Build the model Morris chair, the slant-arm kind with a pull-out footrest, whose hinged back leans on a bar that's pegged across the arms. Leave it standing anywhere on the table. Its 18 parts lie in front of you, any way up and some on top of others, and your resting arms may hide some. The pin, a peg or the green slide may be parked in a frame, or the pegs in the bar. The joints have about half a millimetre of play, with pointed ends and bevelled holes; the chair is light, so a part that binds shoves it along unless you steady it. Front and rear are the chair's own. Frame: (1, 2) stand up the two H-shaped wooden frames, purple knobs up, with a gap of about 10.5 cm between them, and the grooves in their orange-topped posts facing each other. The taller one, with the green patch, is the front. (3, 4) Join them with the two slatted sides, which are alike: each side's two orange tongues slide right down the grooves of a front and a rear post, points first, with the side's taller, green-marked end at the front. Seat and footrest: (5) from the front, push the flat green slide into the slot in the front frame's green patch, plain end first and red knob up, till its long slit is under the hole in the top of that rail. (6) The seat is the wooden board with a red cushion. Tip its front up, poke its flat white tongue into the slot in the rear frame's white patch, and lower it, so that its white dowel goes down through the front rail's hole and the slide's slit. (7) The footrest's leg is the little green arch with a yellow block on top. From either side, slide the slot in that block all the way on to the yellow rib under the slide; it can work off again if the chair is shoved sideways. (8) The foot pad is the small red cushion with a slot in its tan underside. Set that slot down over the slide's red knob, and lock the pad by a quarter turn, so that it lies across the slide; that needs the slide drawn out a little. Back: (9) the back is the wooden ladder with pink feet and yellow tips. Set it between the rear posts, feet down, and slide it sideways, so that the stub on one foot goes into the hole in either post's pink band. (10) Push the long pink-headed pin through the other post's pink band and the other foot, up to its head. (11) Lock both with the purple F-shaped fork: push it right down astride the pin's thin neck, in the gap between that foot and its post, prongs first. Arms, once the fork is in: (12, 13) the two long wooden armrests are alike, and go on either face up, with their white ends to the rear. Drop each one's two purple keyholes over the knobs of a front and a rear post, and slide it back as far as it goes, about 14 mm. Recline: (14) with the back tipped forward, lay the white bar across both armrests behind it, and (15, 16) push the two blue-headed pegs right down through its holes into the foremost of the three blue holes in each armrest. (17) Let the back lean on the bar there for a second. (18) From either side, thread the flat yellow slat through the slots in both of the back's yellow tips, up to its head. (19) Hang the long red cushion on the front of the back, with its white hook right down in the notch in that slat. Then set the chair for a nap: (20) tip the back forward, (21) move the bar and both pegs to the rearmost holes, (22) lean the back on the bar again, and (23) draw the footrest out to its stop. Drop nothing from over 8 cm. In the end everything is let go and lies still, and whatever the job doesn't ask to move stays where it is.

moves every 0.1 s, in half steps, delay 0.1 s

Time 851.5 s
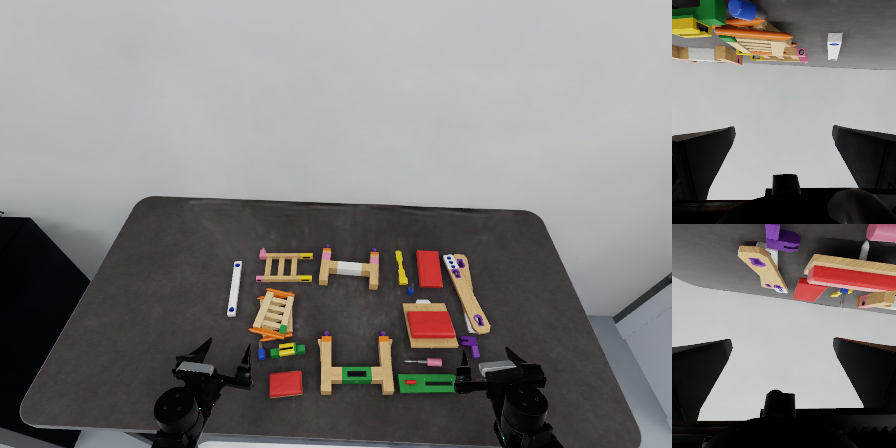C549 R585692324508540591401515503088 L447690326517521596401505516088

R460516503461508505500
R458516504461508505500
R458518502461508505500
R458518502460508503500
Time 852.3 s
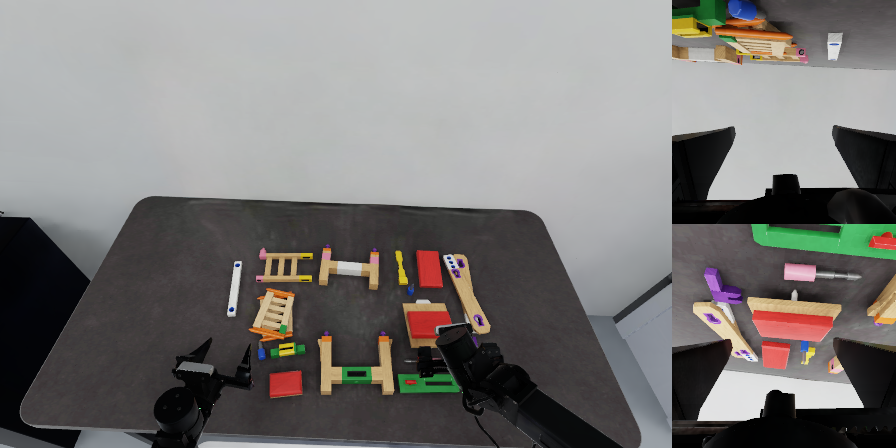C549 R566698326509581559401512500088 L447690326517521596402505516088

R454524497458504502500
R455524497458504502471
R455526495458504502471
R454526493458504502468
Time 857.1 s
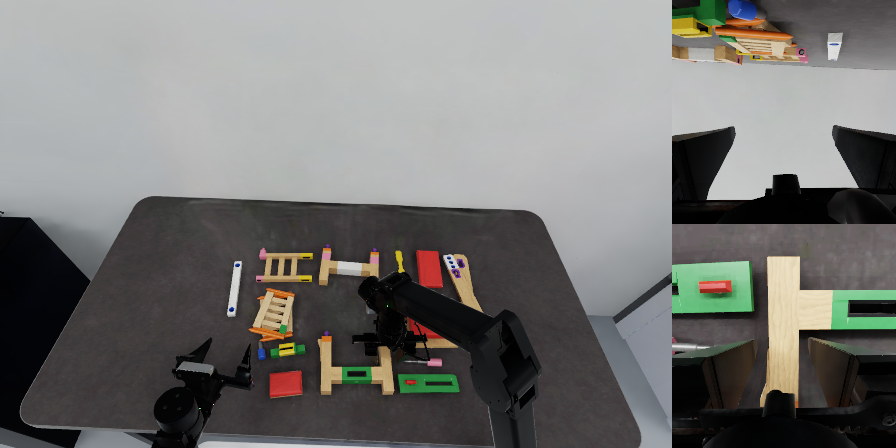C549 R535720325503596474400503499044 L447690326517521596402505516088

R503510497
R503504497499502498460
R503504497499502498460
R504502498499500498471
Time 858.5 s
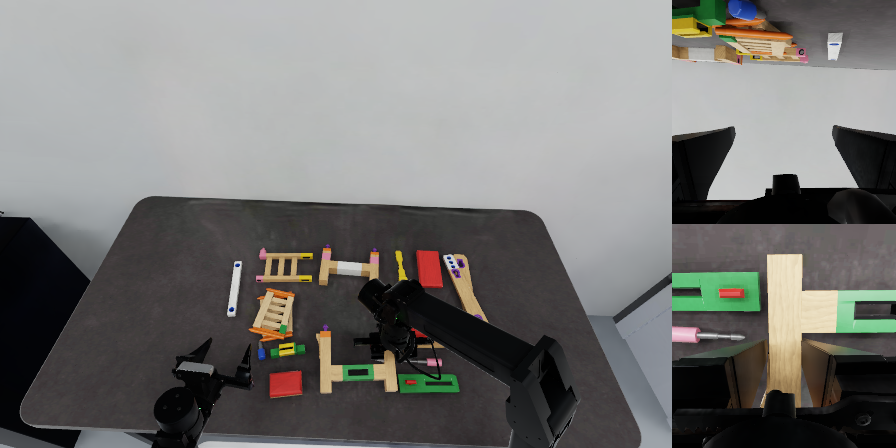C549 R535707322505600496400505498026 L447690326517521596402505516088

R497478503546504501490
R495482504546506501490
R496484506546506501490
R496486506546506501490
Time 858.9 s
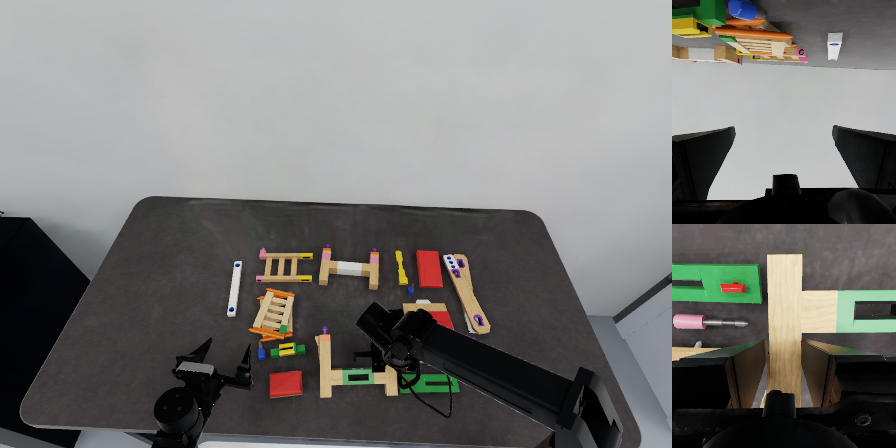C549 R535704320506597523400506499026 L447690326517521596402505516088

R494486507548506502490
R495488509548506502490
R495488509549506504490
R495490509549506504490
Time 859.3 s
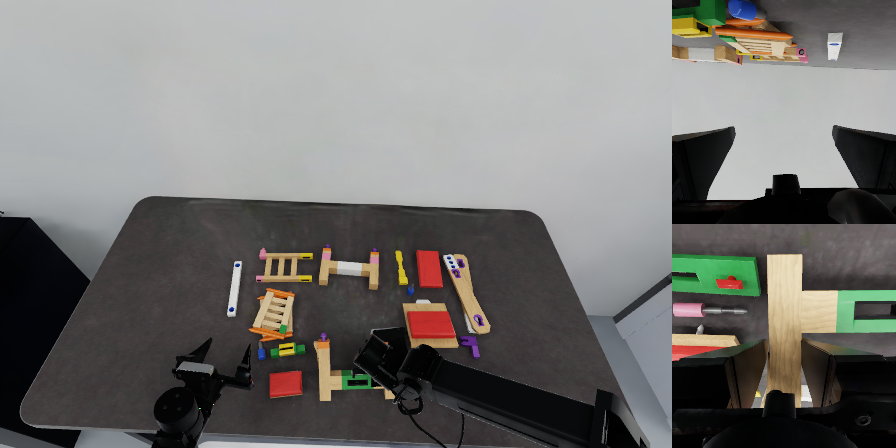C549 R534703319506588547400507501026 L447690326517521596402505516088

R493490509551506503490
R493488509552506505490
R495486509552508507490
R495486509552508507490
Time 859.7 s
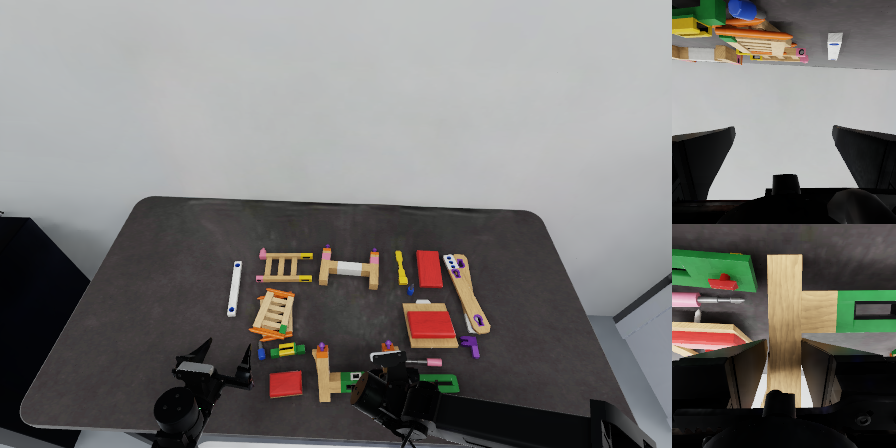C549 R534704317506572569400507501026 L447690326517521596402505516088

R496486506552508507490
R497488503552508505490
R497486503552508505490
R499490503547508504490
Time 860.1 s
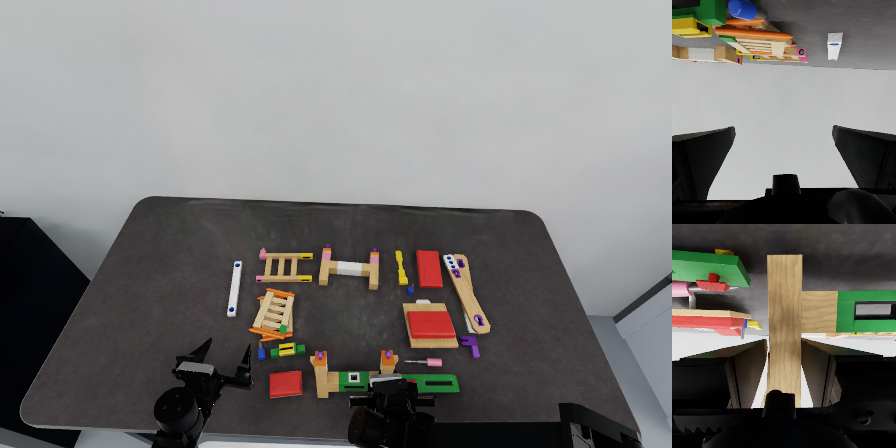C549 R533704316506549587400505504026 L447690326517521596402505516088

R503492501545506503490
R503490501536506503490
R503488503522504502490
R506486504511504500490
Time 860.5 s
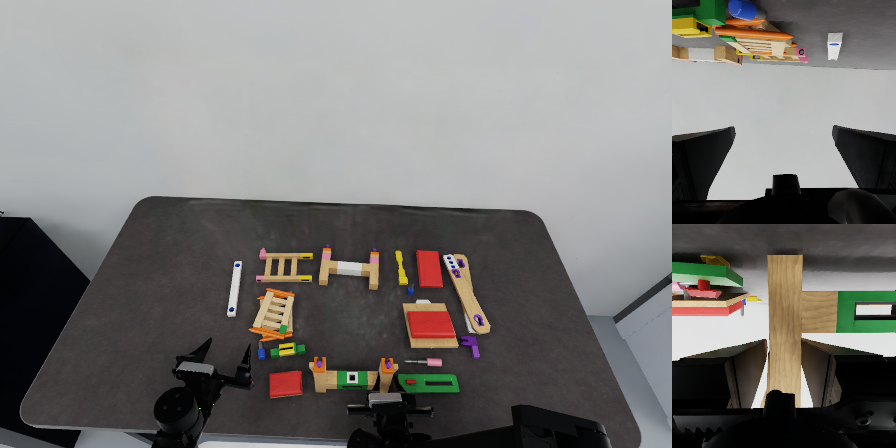C549 R532705316506530595400502505026 L447690326517521596402505516088

R506486504509504501490
R506488504506506500490
R505488502507506501490
R508490503507506501490
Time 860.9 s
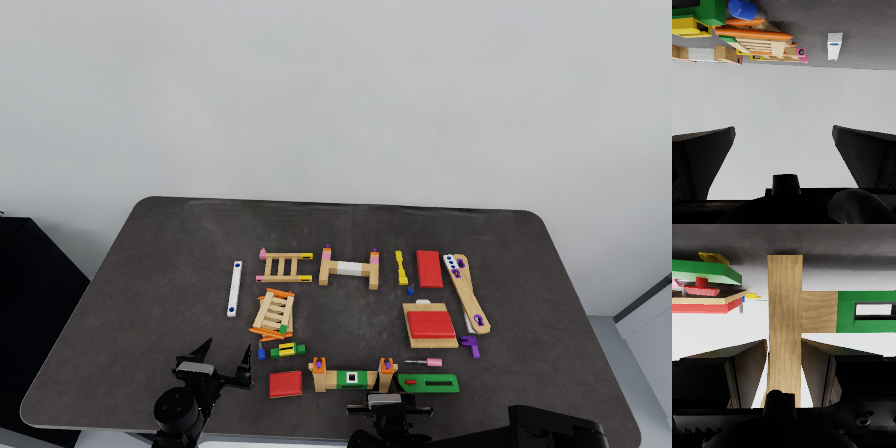C549 R532705316506529596400503505026 L447690326517521596402505516088

R508490503507504501490
R508490503507504501490
R506488504507504501490
R506488504507506501490
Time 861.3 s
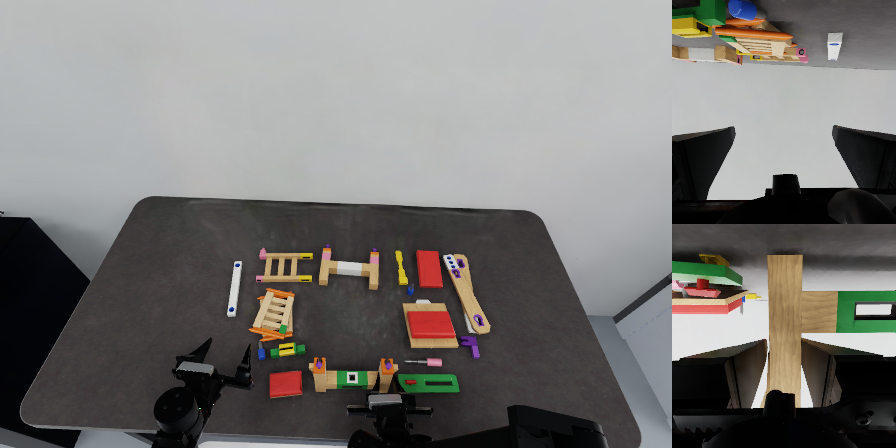C549 R532705316505529596400502505026 L447690326517521596402505516088

R506488504507506501490
R506488504506504500490
R508490503507504501490
R506490504507504501490
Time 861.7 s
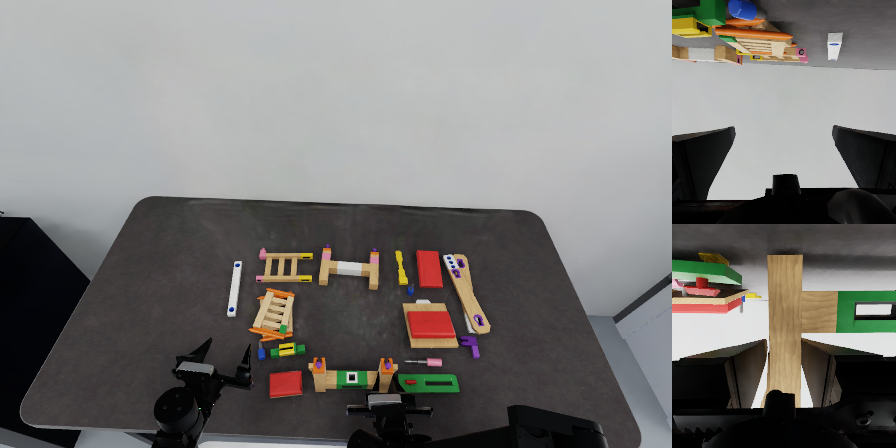C549 R532705316505528596400502505026 L447690326517521596402505516088

R506488504507506501490
R506488504505506502490
R506490504506506500490
R508490503507504501490
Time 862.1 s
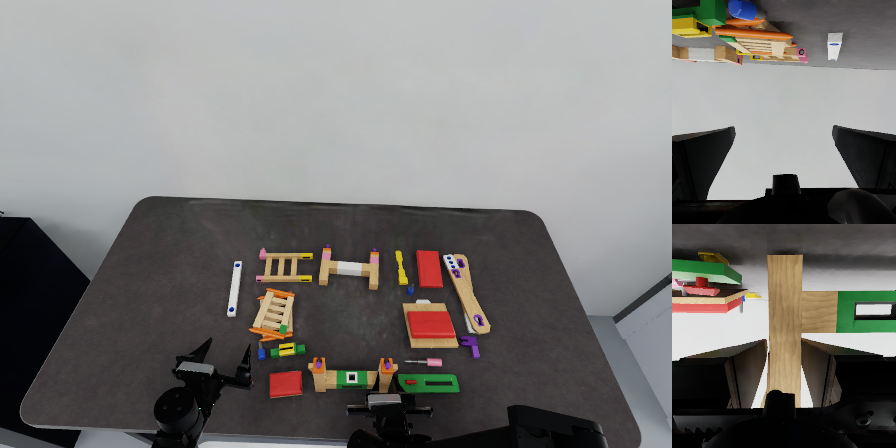C549 R532705316506528596400503505026 L447690326517521596402505516088

R508490503507504501490
R505490502505504502490
R505488502504506500490
R506490504506504500490
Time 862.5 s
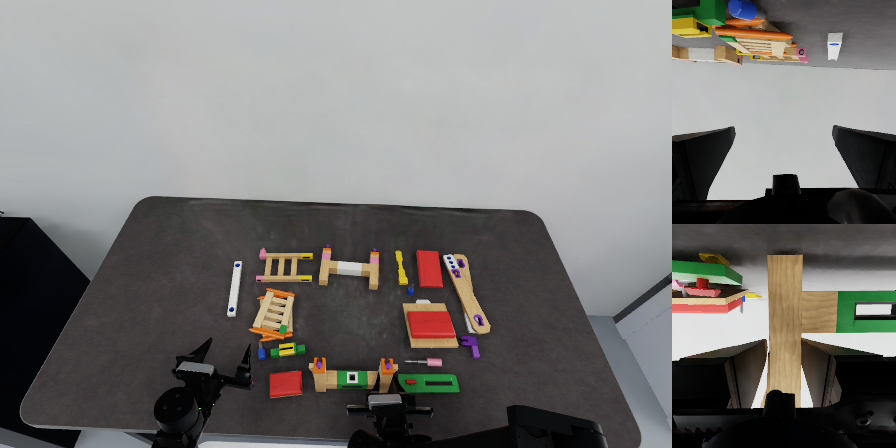C549 R532705316506528596400502505026 L447690326517521596402505516088

R506490504507504501490
R505490502507504501490
R505490502505504502490
R506490504504504500490
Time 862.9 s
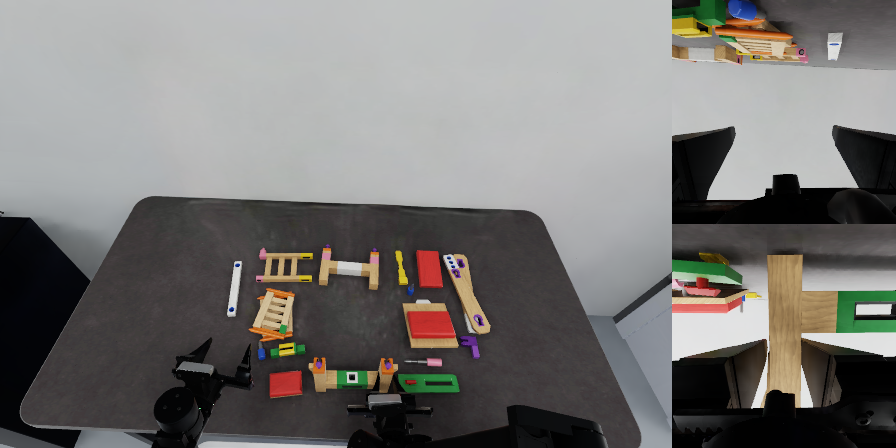C549 R532705316506528596400503505026 L447690326517521596402505516088

R507490508507506501490
R511492511510508504490
R508498510510506504490
R508500510509506505490
R505496507506506504490
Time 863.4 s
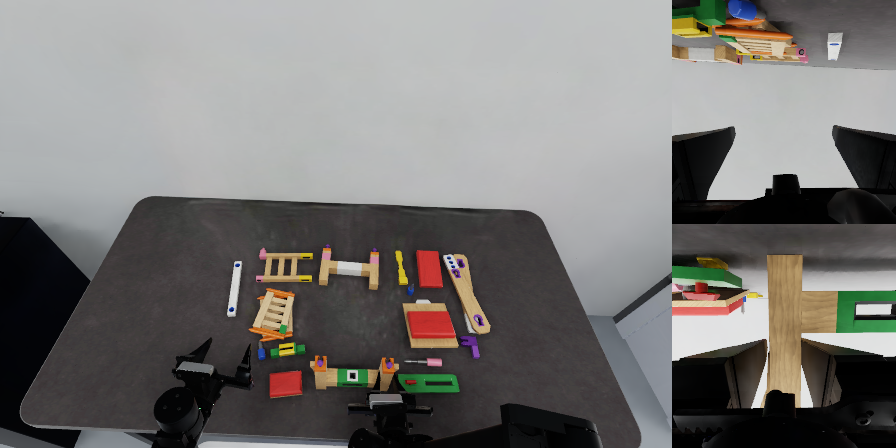C549 R532705317506526596400500506026 L447690326517521596402505516088

R506496504505504502490
R505496502503504501518
R505496502503504501518
R505496502503502501514
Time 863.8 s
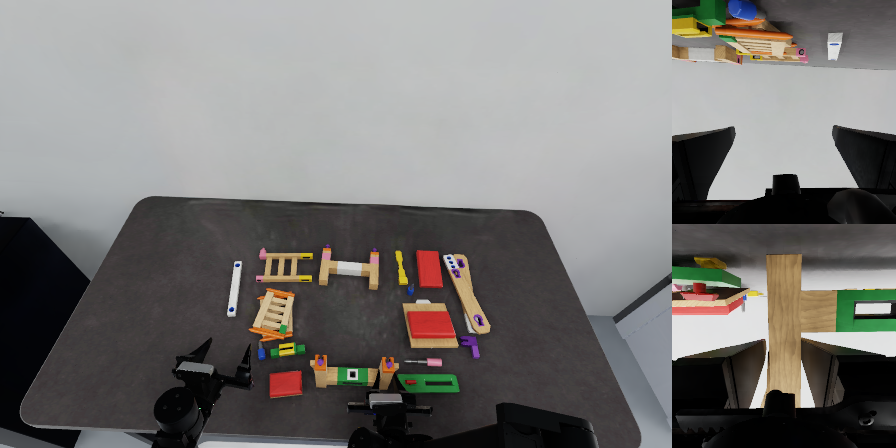C549 R532705317507525596400500507034 L447690326517521596402505516088

R507498501
R507498501
R505498502
R505498502
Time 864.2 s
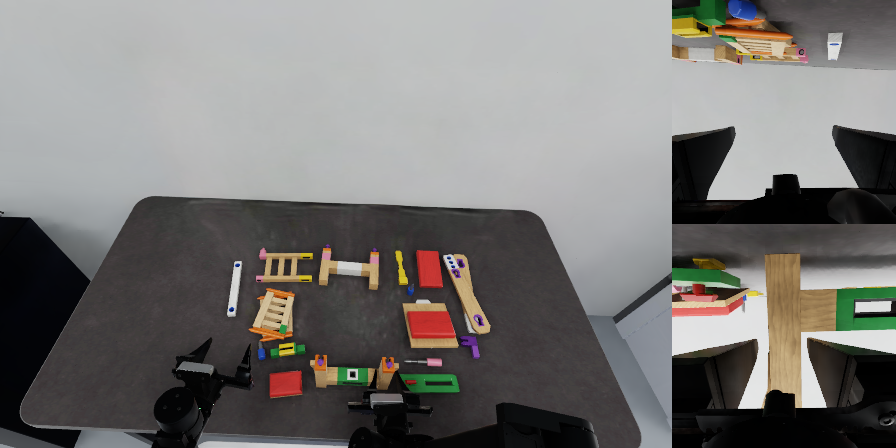C549 R532705317506525597400498507042 L447690326517521596402505516088

R507490484504504498500
R508484467504506498500
R510482457504504498500
R515486457504504498500
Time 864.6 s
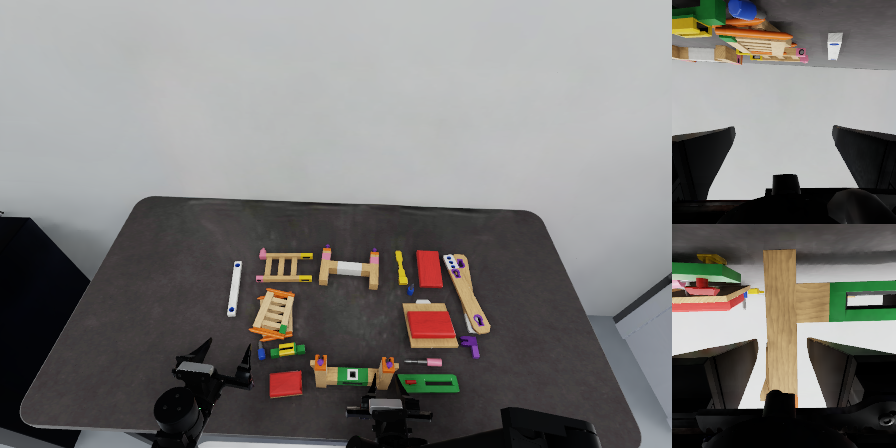C549 R532703313507525597400499508042 L447690326517521596402505516088

R512446476501504497500
R510406494497502497500
R507384506495500498500
R506388510491498495500
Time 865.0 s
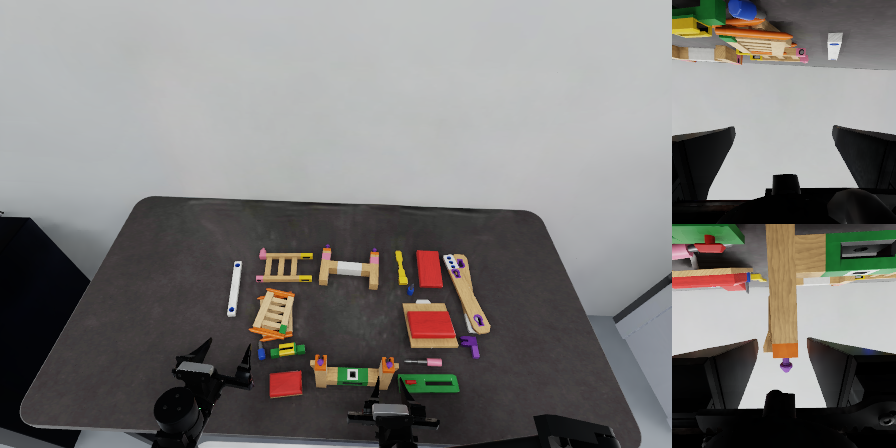C549 R532691310508526596401496509042 L447690326517521596402505516088

R507396527487498490500
R507400545483500490500
R505432559481500490500
R503464566481498490500
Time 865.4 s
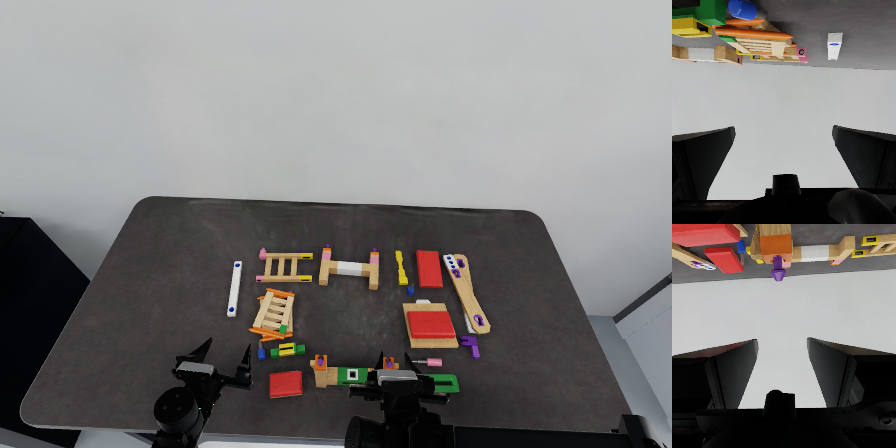C549 R532670316508535593401496510042 L447690326517521596402505516088

R498482570480496493500
R494498569483496496500
R494518569484498498500
R494532569483498496500
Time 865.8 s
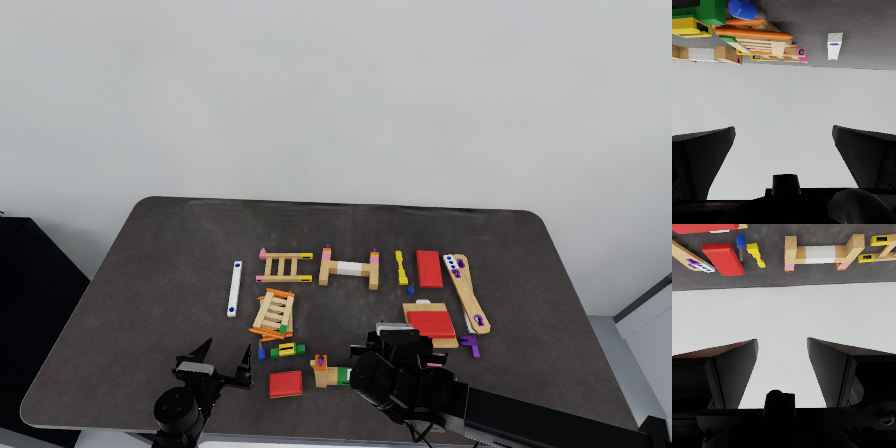C549 R533668329510546588401499511042 L447690326517521596402505516088

R493520546491498499500
R494524543494498500500
R496534554491498499500
R496544564489500500500
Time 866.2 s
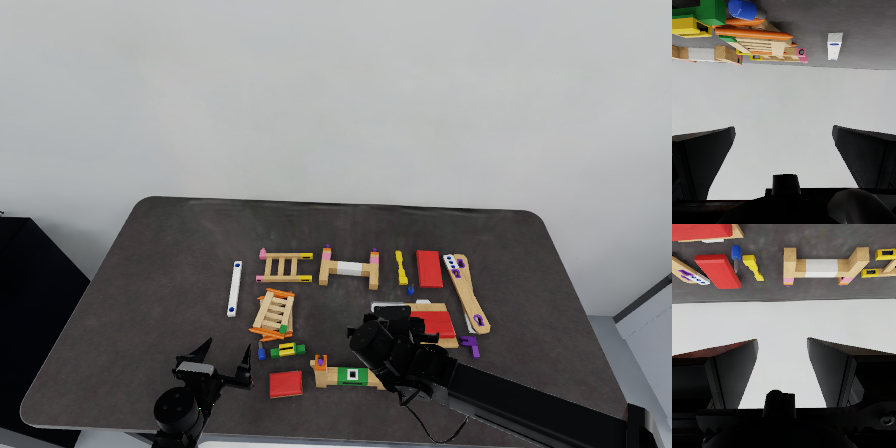C549 R532674339510553584401501511042 L447690326517521596402505516088

R494528543494500500500
R495530541494498500500
R496538549494500500500
R498548559492500501500
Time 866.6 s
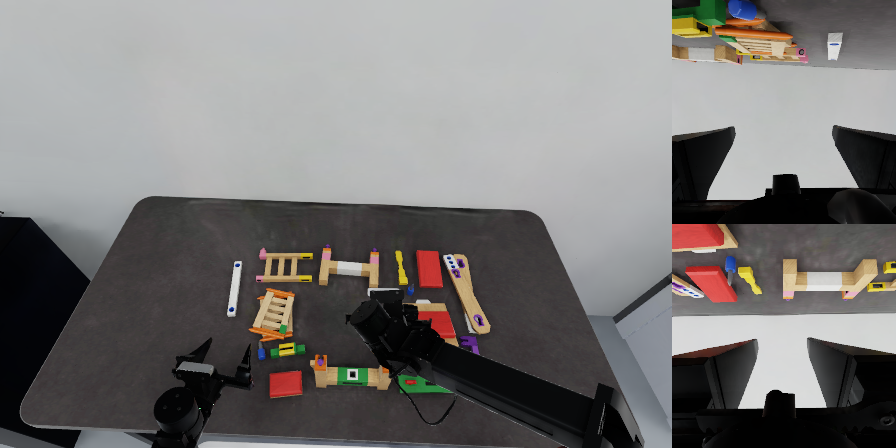C549 R532682348510558581401502511042 L447690326517521596402505516088

R495532541
R495530541496500502500
R497538551494500500500
R498552559492500501500
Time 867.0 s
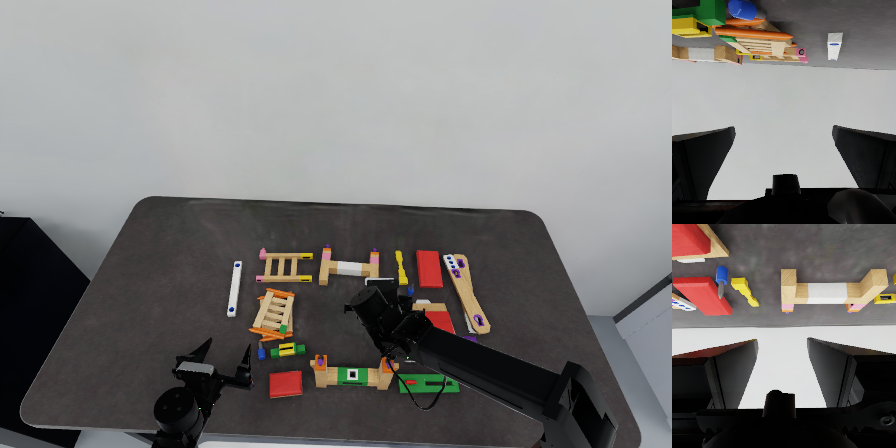C549 R531689357510562578401502511042 L447690326517521596402505516088

R499534539
R496534538496498500500
R497540551496500500500
R501552556494500500500
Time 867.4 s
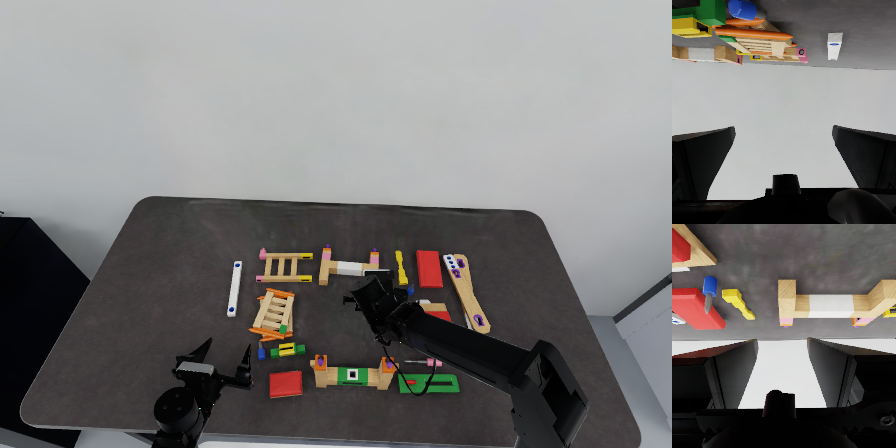C549 R531698365510566574401502511042 L447690326517521596402505516088

R501538539
R498528531498500501500
R497528529498500501500
R501530528
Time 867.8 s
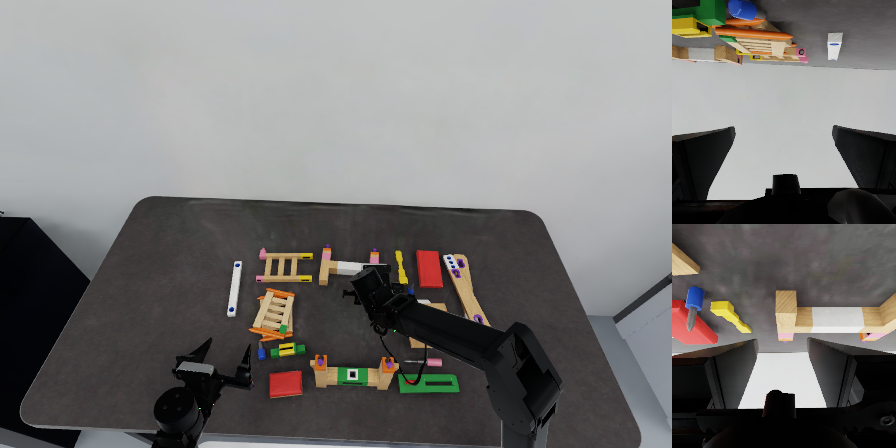C549 R531705372510569572401503512042 L447690326517521596402505516088

R501526523497500499500
R499518520
R501516517
R502516514
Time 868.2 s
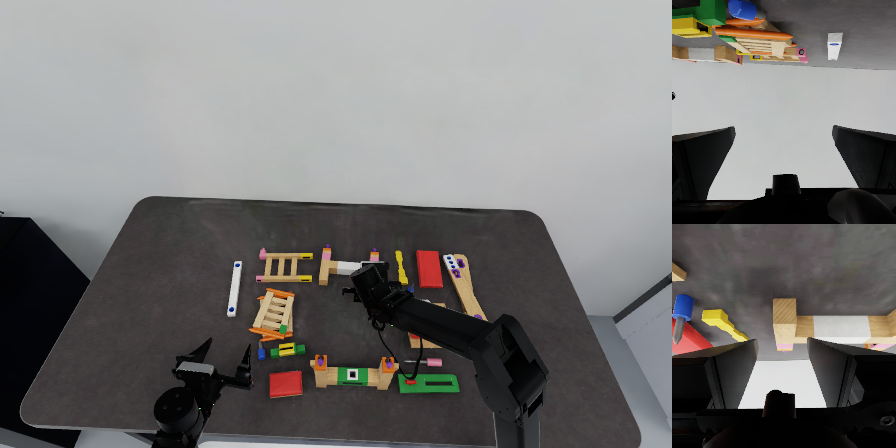C549 R532709376510570571401503512042 L447690326517521596402505516088

R500514515
R500514515498500501500
R500514515
R502512510
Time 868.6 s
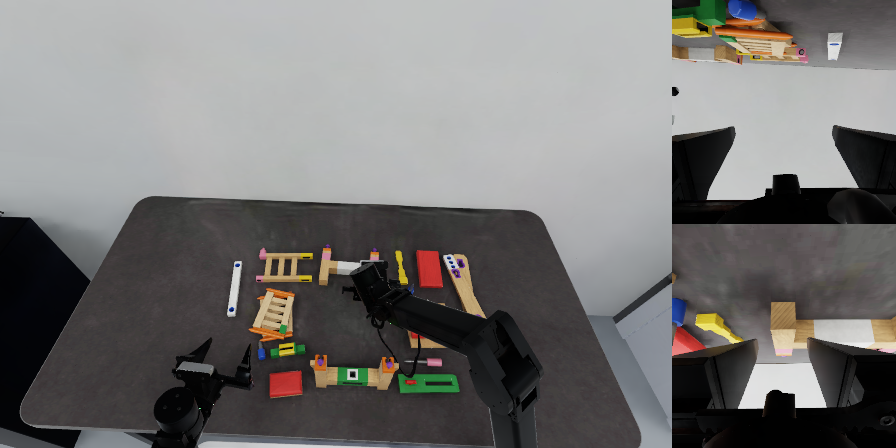C549 R531711378510570570401502512042 L447690326517521596402505516088

R502510504
R501506502
R501504502
R502504504
R502504504
R501504502
R502504504
R502504504
R501504502
R502504504
R501504502
R501504502
R501506502
R502506504
R502504504
R501504502
R501504502
R503504501
R501504502
R501504502
R502504504
R502504504
R501504502
R503504501
R503504501
R502518514
R502528527501498497500
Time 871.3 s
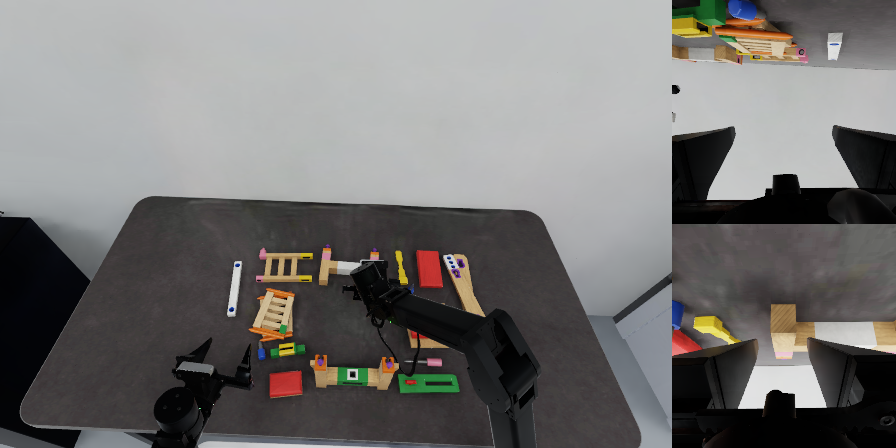C549 R531713379510571570401502512042 L447690326517521596402505516088

R504534531
R504530531
R501524528
R502522525
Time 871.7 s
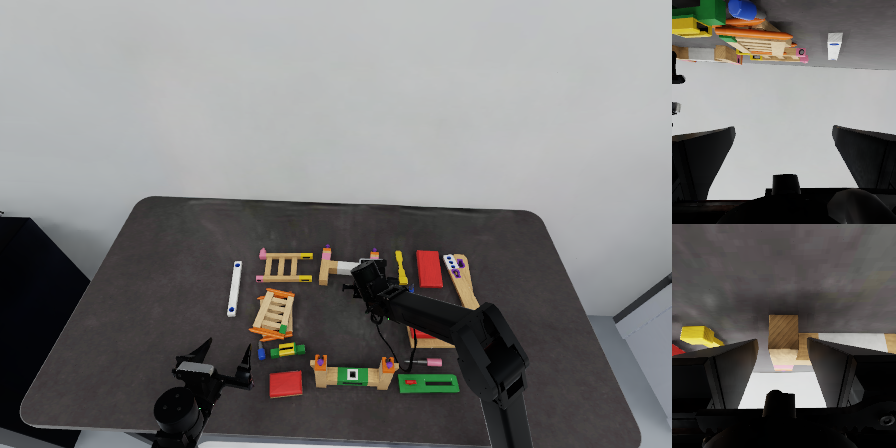C549 R532718383510571570401503511042 L447690326517521596402505516088

R500516515
R501508508
R500504504502500499460
R500504504502500499460
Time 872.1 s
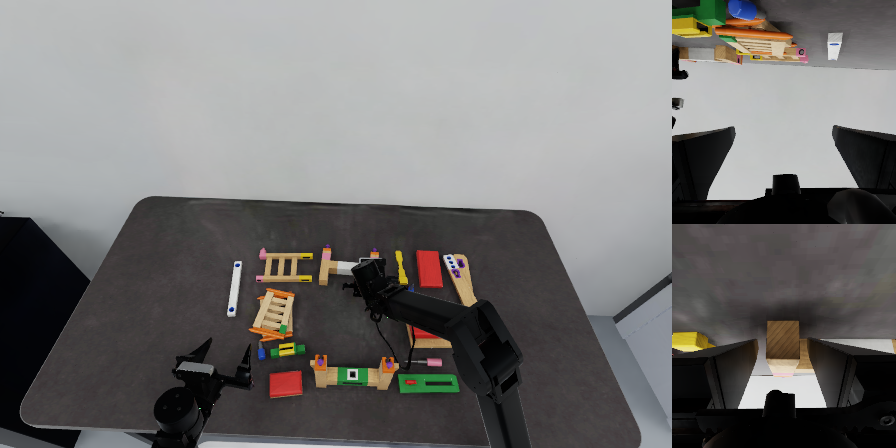C549 R532720385510571570401503511035 L447690326517521596402505516088

R502504504500500500472
R499504503500500500477
R499504503500500500477
R502504504500500500477
R500474500502498499490
R498444496504494498490
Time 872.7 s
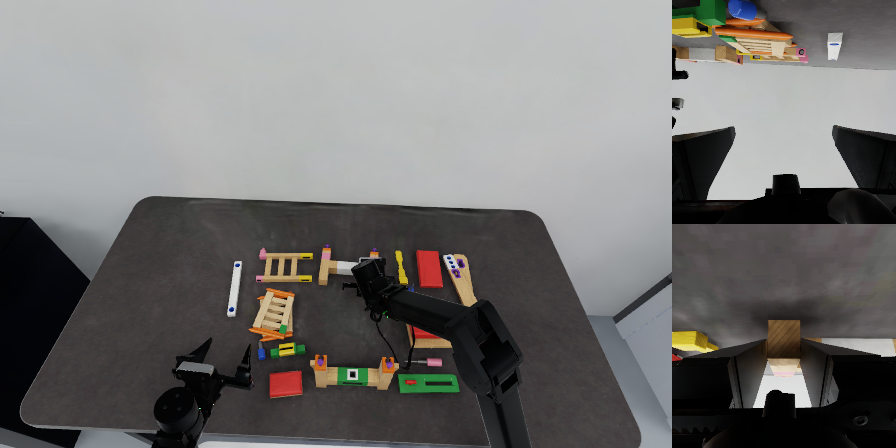C549 R532720385510571570401503511024 L447690326517521596402505516088

R499450498504496500490
R493442492515486500490
R490438480521476498490
R487442490520480501490
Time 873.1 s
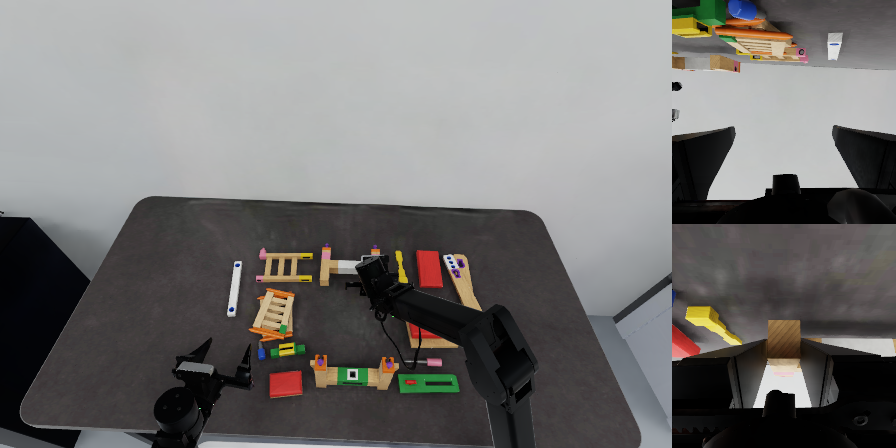C549 R533712382507570571400506504024 L447690326517521596402505516088

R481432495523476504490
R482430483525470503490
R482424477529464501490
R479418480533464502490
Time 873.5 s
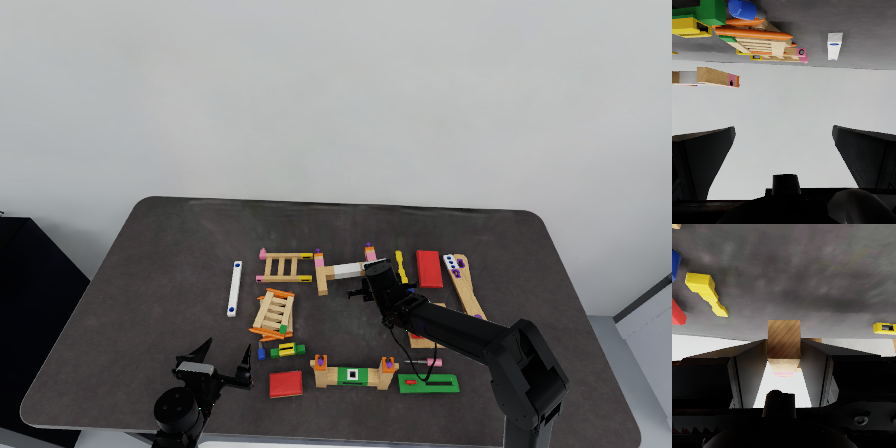C549 R531703376494562578401507486024 L447690326517521596402505516088

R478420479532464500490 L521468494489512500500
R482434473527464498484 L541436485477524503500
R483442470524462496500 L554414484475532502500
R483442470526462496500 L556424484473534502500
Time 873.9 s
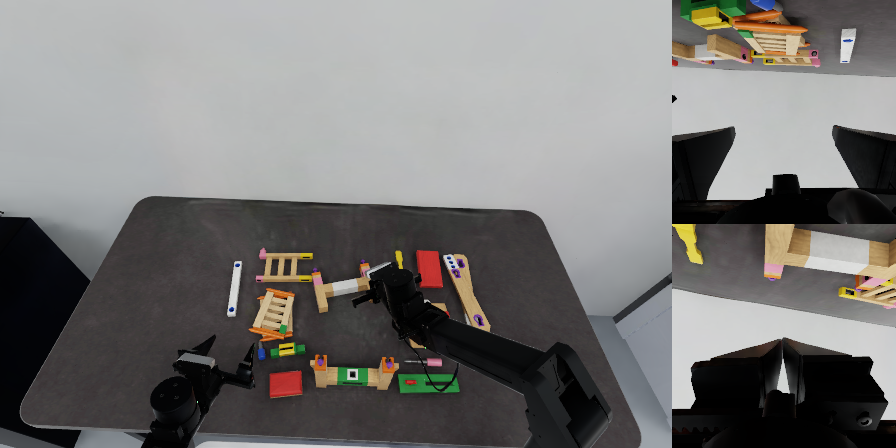C549 R527689370474548584407510466000 L452683325525530592403507524088

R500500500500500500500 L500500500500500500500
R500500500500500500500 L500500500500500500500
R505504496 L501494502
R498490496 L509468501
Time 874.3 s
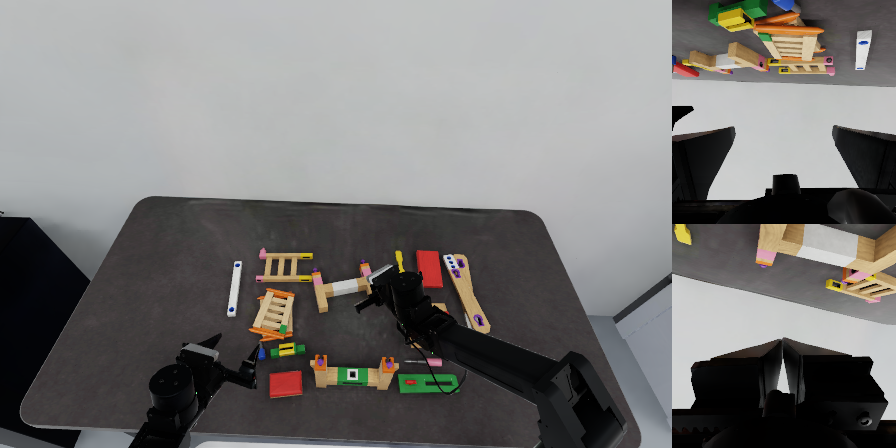C549 R527687368469545583410513459000 L455681324530538587405508530088

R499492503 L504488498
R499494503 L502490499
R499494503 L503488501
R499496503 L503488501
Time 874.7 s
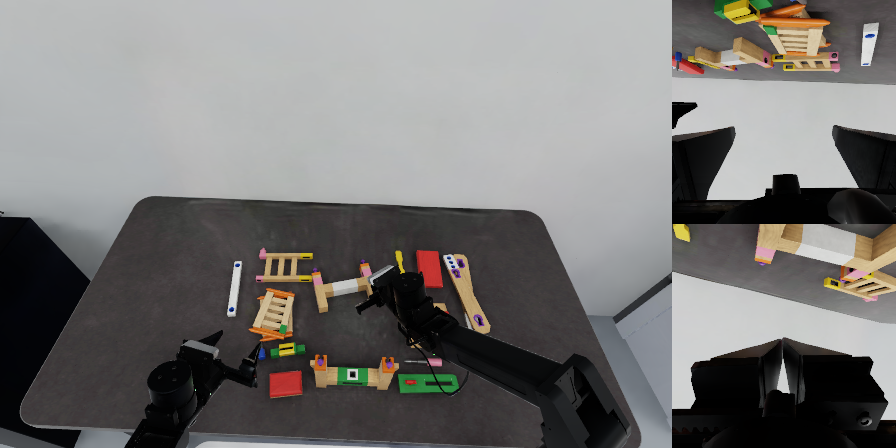C549 R527686368468545583410513458000 L455679324532538587405508531088

R503526503492508501500 L501488502
R509556505481516501500 L499488503
R510558504480516499500 L498486501
R512558504478518500529 L500486500
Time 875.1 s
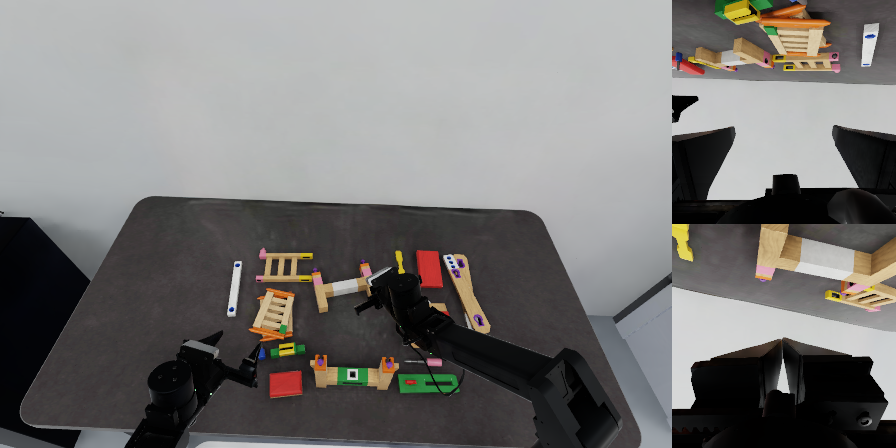C549 R527692368472551581408511461000 L455679324532538587405508531088

R510554504481520501529 L503486501
R512556502481520501519 L503486501
R509534501487512501500 L501486502
R506526504490510502516 L501486502
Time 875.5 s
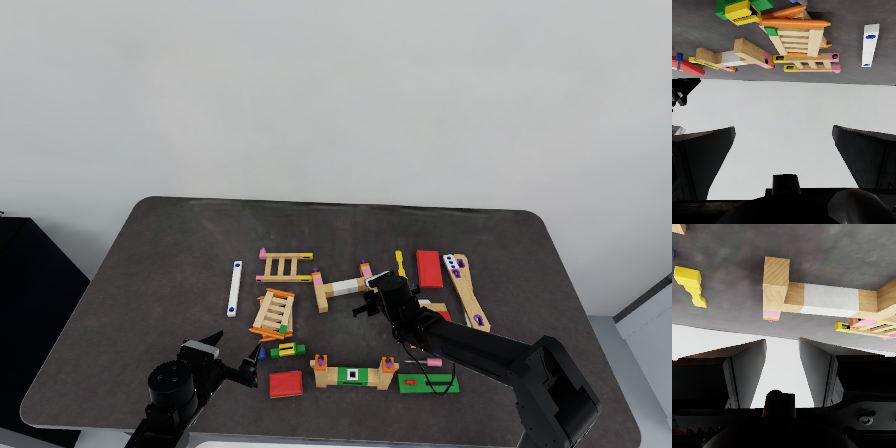C549 R529702368480561577405507470028 L456679324532538587405508531088

R507526506492510501516 L501486502
R508532503491512499509 L501486502
R508526503491510499500 L499486503
R506518504494508500500 L499486503
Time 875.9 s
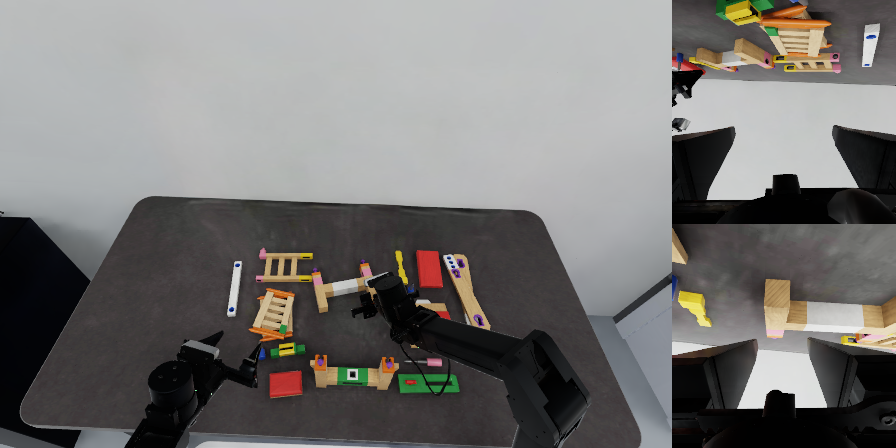C549 R530707368484566574404505474043 L456679324532538587405508531088

R506518504496508500500 L501486502
R506518504496508500500 L501486502
R506518504496508500500 L501486502
R506516504496506502500 L501486502
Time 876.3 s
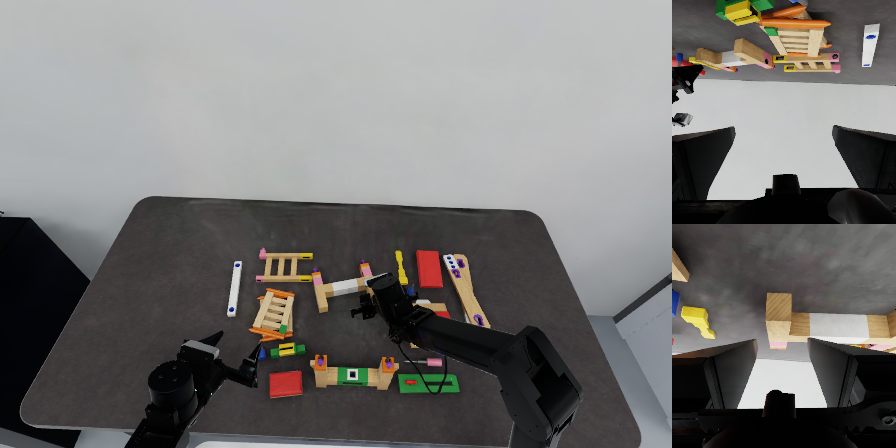C549 R530710368486568572403504477043 L456679324532538587405508531088

R506510504 L501486502
R503504503 L499486503
R501502502 L499486503
R501504502 L501486502
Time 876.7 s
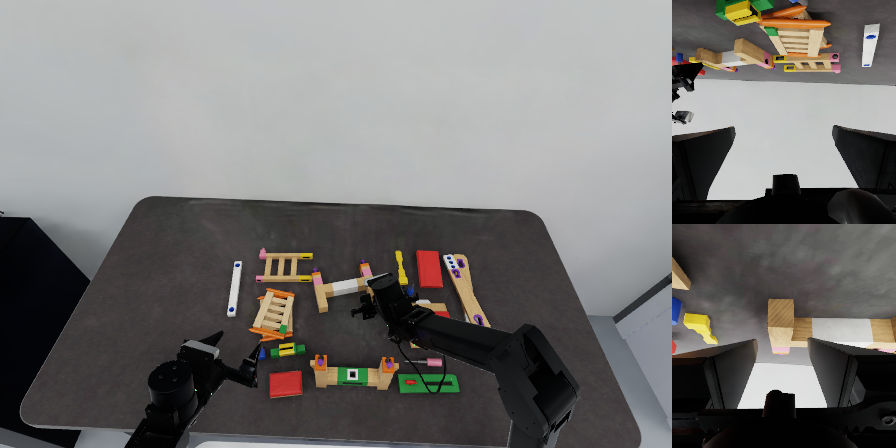C549 R531711368487569571402504479043 L455679324532538587405508531088

R502502504 L501486502
L501486502
R501502502 L501486502
R501504502 L501486502
R502502504 L501486502
L501486502
R501504502 L500488500
L500492500
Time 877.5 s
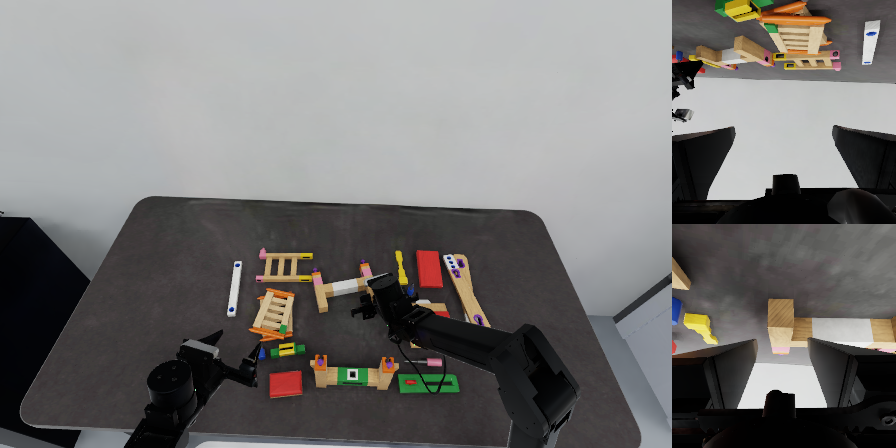C549 R531711368487569571402504479043 L456678324532537587405508531088

R501502502
R502502504
R501504502
R501504502
R502502504
R501502502
